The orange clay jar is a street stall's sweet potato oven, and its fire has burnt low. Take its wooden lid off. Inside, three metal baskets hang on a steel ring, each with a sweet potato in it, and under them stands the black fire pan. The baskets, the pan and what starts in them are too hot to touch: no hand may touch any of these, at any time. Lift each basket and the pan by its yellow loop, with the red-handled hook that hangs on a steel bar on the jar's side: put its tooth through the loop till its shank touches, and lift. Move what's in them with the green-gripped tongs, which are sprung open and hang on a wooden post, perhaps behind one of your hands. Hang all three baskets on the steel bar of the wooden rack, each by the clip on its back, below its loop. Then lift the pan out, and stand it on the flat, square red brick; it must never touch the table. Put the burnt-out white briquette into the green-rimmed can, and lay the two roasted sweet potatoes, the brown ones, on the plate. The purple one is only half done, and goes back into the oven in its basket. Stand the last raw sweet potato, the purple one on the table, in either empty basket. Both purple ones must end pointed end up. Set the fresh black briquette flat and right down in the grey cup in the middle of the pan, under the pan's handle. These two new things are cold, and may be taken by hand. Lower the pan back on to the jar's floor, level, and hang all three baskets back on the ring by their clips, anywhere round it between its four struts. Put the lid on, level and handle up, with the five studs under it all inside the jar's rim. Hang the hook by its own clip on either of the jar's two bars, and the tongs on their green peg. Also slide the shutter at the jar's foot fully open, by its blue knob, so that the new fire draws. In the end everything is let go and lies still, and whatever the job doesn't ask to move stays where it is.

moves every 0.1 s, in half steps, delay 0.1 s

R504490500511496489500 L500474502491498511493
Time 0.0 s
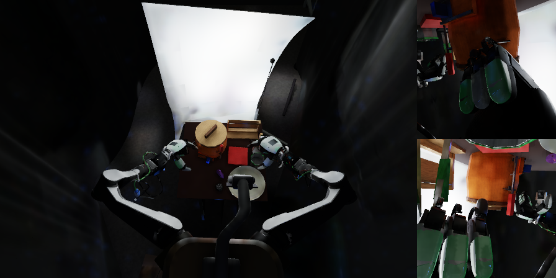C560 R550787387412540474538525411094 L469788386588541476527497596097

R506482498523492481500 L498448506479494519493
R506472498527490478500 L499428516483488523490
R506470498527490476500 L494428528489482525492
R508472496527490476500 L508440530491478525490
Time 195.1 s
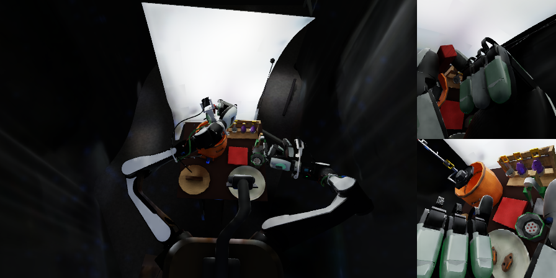C560 R568753386499564577598486513070 L497723417457564564587510548014

L484498509
L486496509
L488498509
L490498507
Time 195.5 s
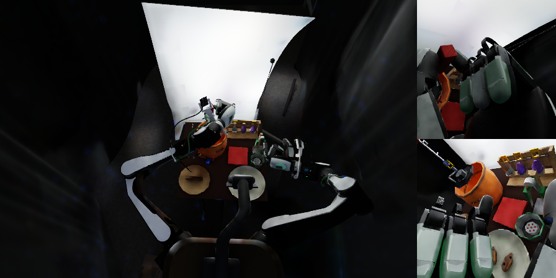C560 R568753386499564577598486513070 L495724418457564563586510549014

L492496506
L492496504504498500490
L494496504
L496494504
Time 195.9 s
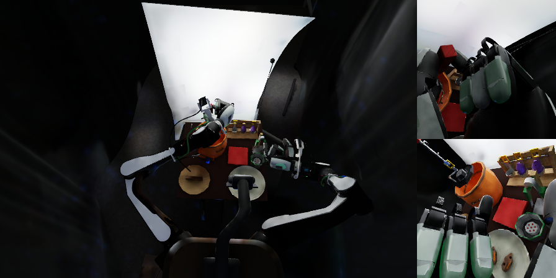C560 R568753386499564577598486513070 L494724418456564563586509550014

L498494502
L498494502
L498494502
hold
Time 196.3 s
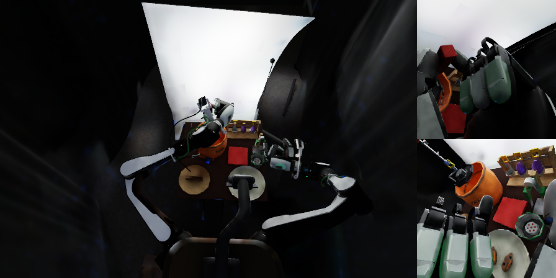C560 R568753386499564577598486513070 L494724419456564563586509550014

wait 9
L502528498
L504556496500502500490
L504578494
L500586496498504500490
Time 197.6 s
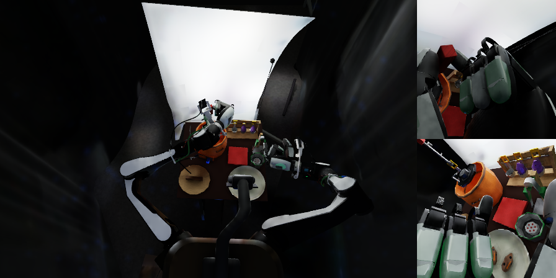C560 R568753386499564577598486513070 L495731418457564564586507550014

L500582498
L498582496
L500584496498502502490
L500580498498504502490
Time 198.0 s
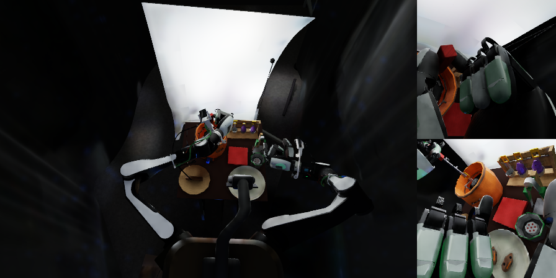C560 R568753386499564577598486513070 L495746418460564565587506549014

L498554498
L498544498
L498540500
L498544500500500502490
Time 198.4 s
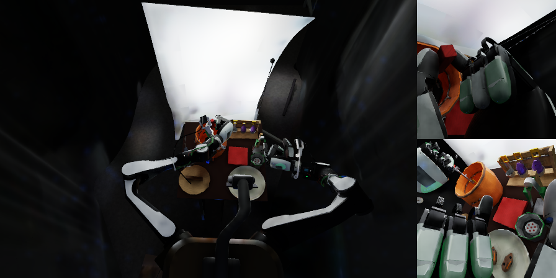C560 R568753386499564577598486513070 L495755418461564566588506547014

L500534500
L500528498
L500524498
L500524498
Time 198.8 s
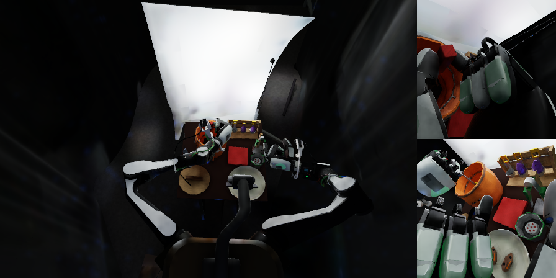C560 R568753386499564577598486513070 L495760417461564566588506546014

L498520498
L498518498
L498518500
L498516500
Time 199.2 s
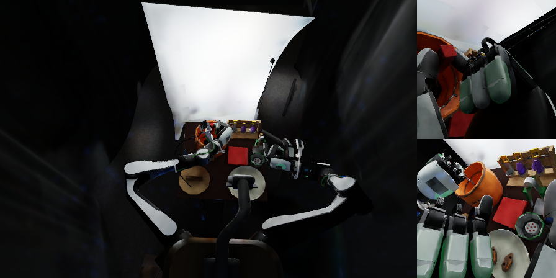C560 R568753386499564577598486513070 L495762417461563567589506546014

L498518498
L496516498
L496514498
L496512498
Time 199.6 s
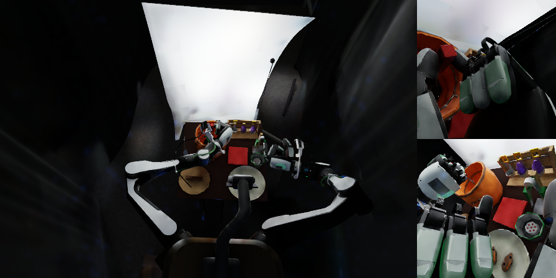C560 R568753386499564577598486513070 L495763418461563567589506546014

L496510498
L498510498
L496510498
L498508498
L498506498
hold
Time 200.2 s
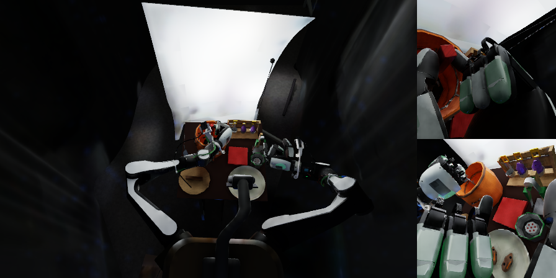C560 R568753386499564577598486513070 L495764417460563567588506547014

hold
hold
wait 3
L506498494
L509498485
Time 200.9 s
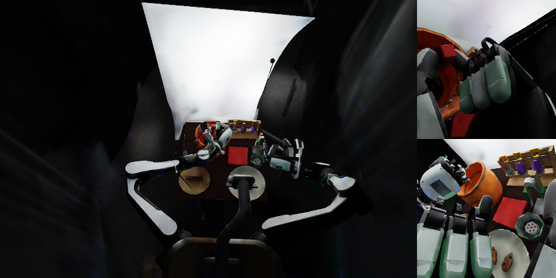C560 R568753386499564577598486513070 L495764417460563566588507547014

L515492479
L519486477
L511460483
L505438488
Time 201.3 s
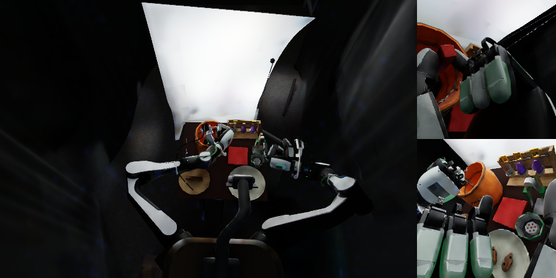C560 R568753386499564577598486513070 L497762413459564566588508547014

L502412494
L494398500
L503408512507506488490
L513426519513514477490
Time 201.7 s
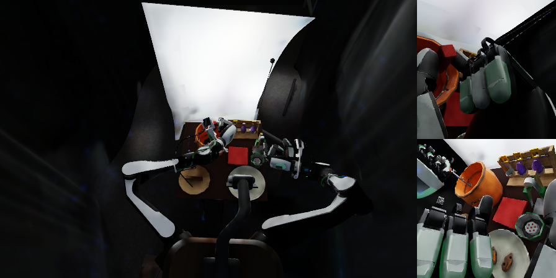C560 R568753386499564577598486513070 L499745413463563568589505545014

L526462527513524477490
L532488534511528481490
L541508542507532490490
L549518545504536496490
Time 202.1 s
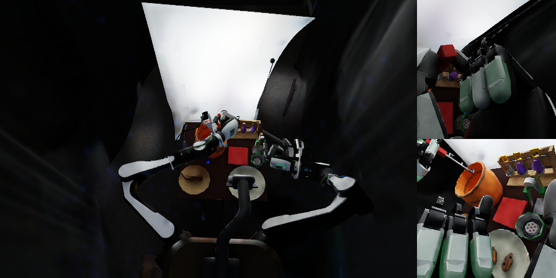C560 R568753386499564577598486513070 L506741418486562577596489526014

L534514534502526498490
L540518534496524502490
L550524539492528506490
L544520533495522510490
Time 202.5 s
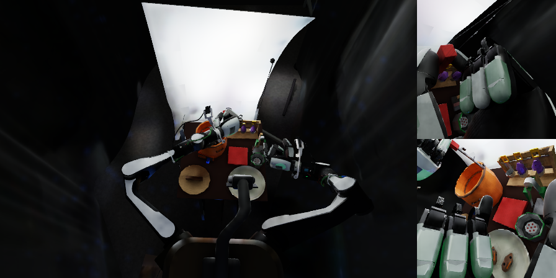C560 R568753386499564577598486513070 L514746425501565576599489509014

L544518531497518516490
L548520527491516515490
L549522523491516515490
L541514518495512510490
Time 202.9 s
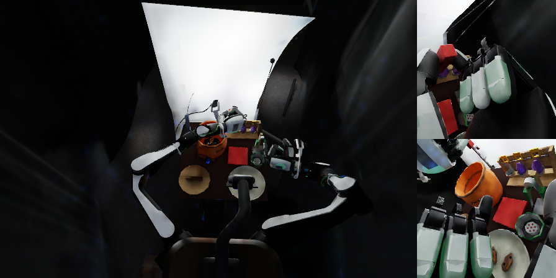C560 R568753386499564577598486513070 L520751431501569572600500498014

L535512512494508508490
L529510510494506508490
L525508511496506508490
L523504509498504506490
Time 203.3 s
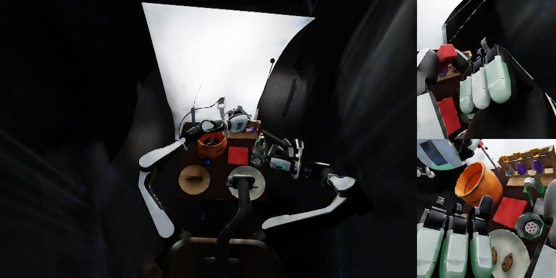C560 R568753386499564577598486513070 L525754433500572570600506494014

L518504507498504504490
L514500507
L509496512
L505494512
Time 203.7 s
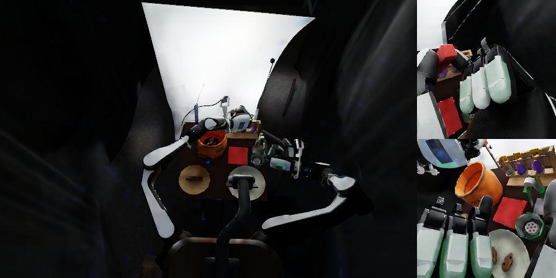C560 R568753386499564577598486513070 L527754434499572569599508492014

L503494510
L502494506
L502496504
L502496502
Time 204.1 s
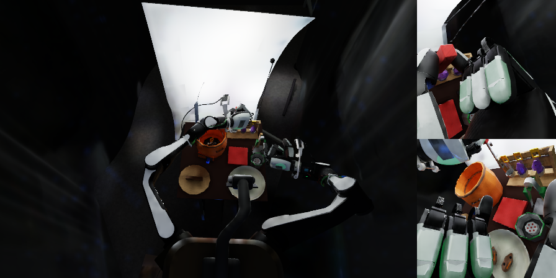C560 R568753386499564577598486513070 L527754436499572569599508492014

hold
L502496500
hold
hold
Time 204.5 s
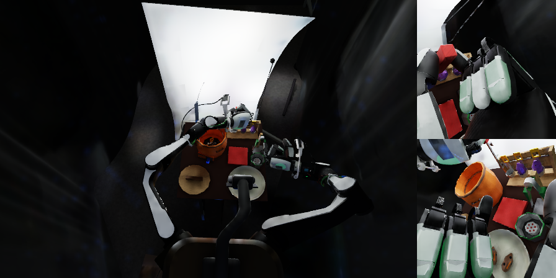C560 R568753386499564577598486513070 L527754436500572569599508492014

hold
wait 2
L500500506
L501502512
L501502516498498500490
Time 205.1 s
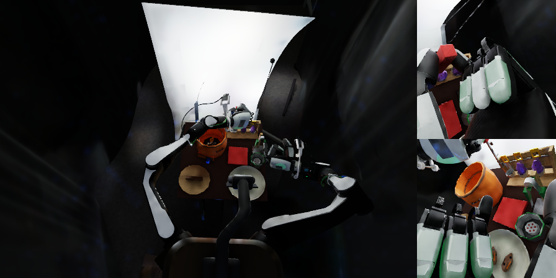C560 R568753386499564577598486513070 L528754437500572569599508492014

L503504518
L505502516
L505502514
L503502512
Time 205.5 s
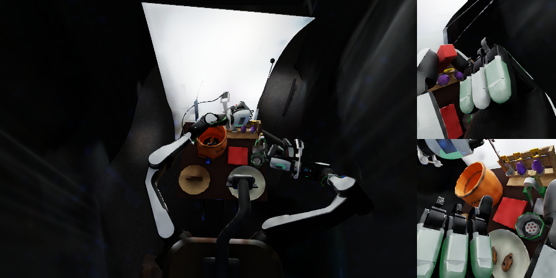C560 R568753386499564577598486513070 L528754440499573569599508493014

L503502512
L503502510
L502500508
L502500506
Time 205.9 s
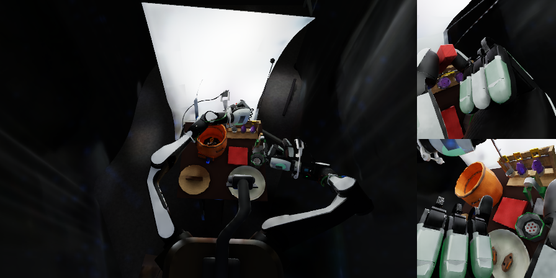C560 R568753386499564577598486513070 L528754442499573569599508493014

L502500504
hold
hold
hold
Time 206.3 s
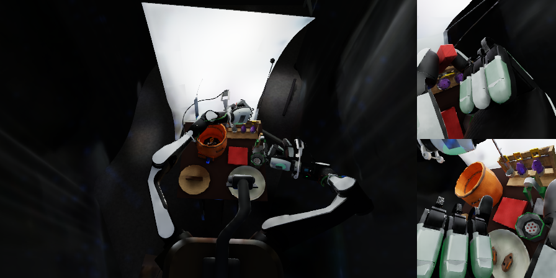C560 R568753386499564577598486513070 L528754443499573568599508493014

hold
L500494502
L500486502
L500474502
L500468500
L497468490
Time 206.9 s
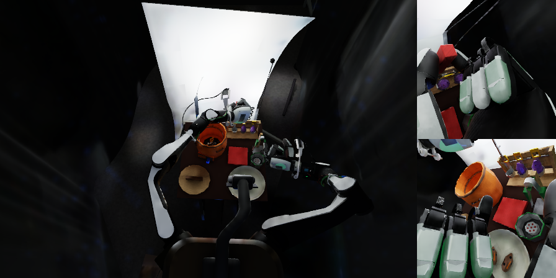C560 R568753386499564577598486513070 L528751443499573568599508493014

L495470480
L496470466
L492468462
L478474469503492490490
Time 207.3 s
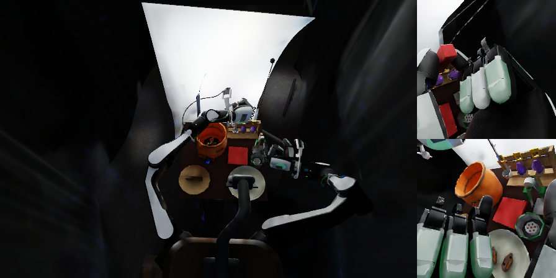C560 R568753386499564577598486513070 L529746437499574567599508492014

L467482480503486480490
L453500489500480472490
L444512495500474470490
L442522493496468474490
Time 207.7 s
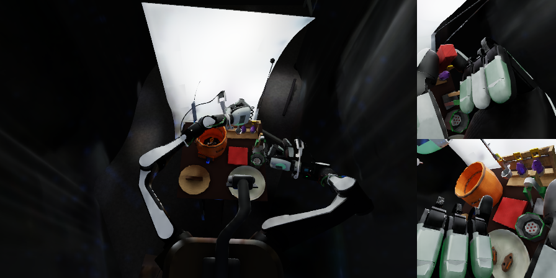C560 R568753386499564577598486513070 L524743434505572570599490503014

L449526491495464478490
L473516486495464488490
L491510482494462496490
L511498481491466513490
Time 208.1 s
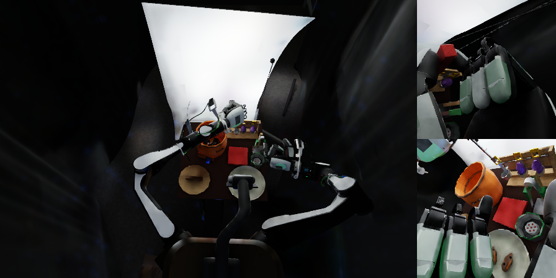C560 R568753386499564577598486513070 L516745433494571570594481528014

L527498480481468519490
L545488481481478523490
L555476489488488527490
L548472493493492520490
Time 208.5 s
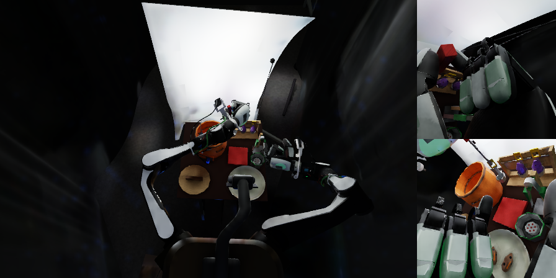C560 R568753386499564577598486513070 L519744432469575559589501546014

L536472496495492516490
L518452495499496510490
L502432494500498504490
L480414497
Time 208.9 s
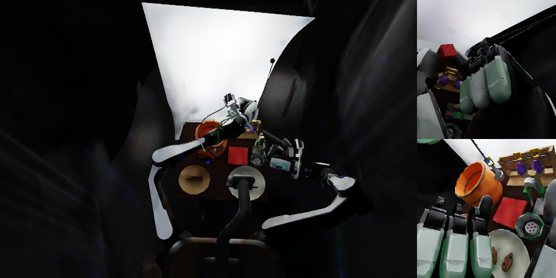C560 R568753386499564577598486513071 L523737430461574555587510548014

L460410498504498500490
L438432504
L422454507
L436478506
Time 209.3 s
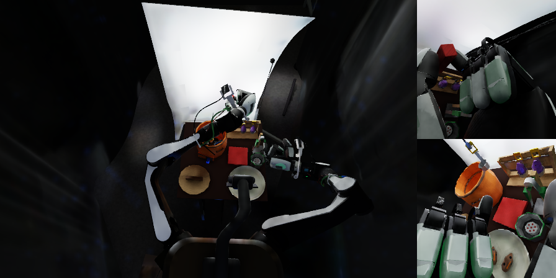C560 R568753386499564577598486513071 L516723430462572557588509547014

L428492506
L422496505
L422498503
L412504507
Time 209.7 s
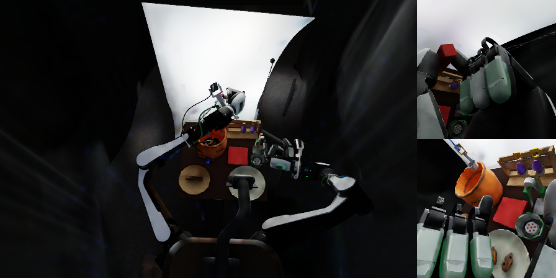C560 R568753386499564577598486513071 L504722430461573557587510548014

L410510507
L428510504
L442520503
L454526503
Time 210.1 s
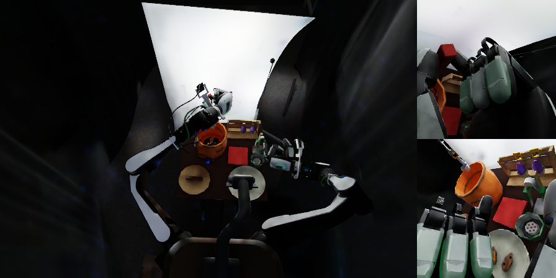C560 R568753386499564577598486513071 L491724431460573556586509549014

L466526500
L478528499
L488528501
L494524500
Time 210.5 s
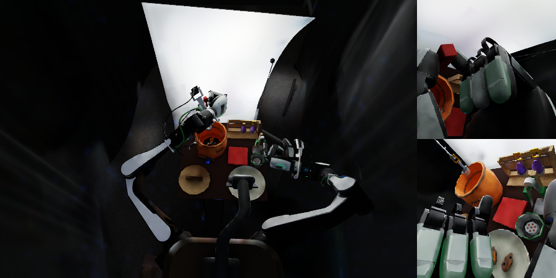C560 R568753386499564577598486513071 L488729431461573556587509549014

L496520500
L498512500
L498510500
L498512500
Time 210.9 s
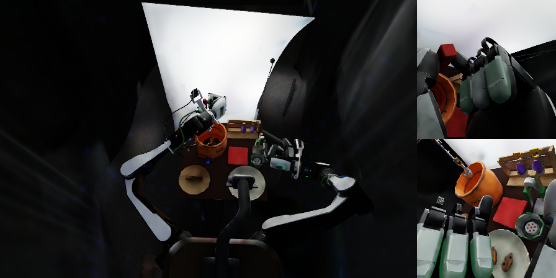C560 R568753386499564577598486513071 L488732431461573556587509549014

L498512500
L498508500
L498506500
L498504500
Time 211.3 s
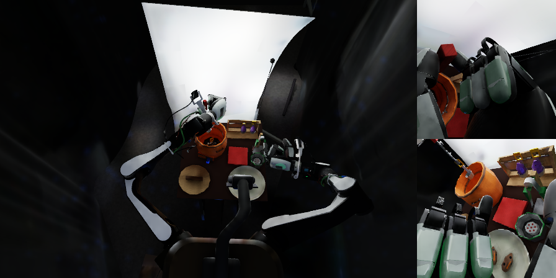C560 R568753386499564577598486513071 L488734431461573556587509549014

L498504500
hold
hold
hold
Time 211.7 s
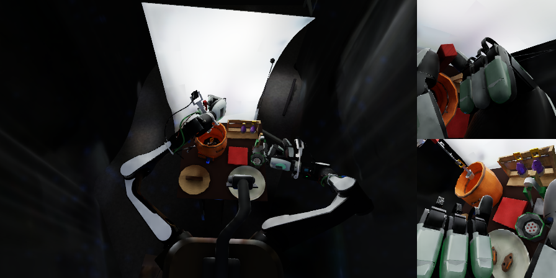C560 R568753386499564577598486513071 L487735431461573556587509549014

hold
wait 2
L498520498502500498490
L496540496502502496490
L494552496502504496490
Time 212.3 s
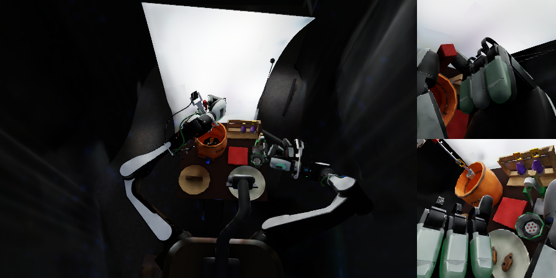C560 R568753386499564577598486513071 L488737431463573558587506549014

L490554497500504498490
L486542505
L485528511
L489518517
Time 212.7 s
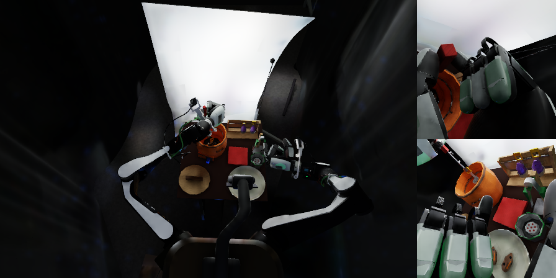C560 R568753386499564577598486513071 L486746431465573558588506546014

L493516518502500498490
L497518514
L498520508
L498522504
